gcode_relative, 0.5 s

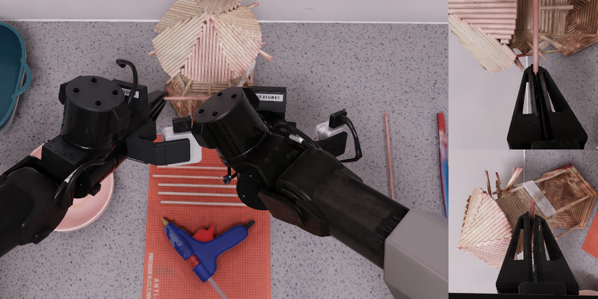R 422 -58 199, 76 -8 -64, -64 0 -77, 3. L 427 84 195, 70 -41 -59, -64 0 -77, 4. Camera 149 7 857, 30 -2 -95, 0 -100 2

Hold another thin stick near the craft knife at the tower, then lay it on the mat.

T1 G91 G1 X0.0 Y-0.4 Z-1.5 A-0.2 B0.0 C-0.1 S0.0
T2 G91 G1 X-0.3 Y0.7 Z-0.6 A0.0 B-0.3 C0.1 S0.0
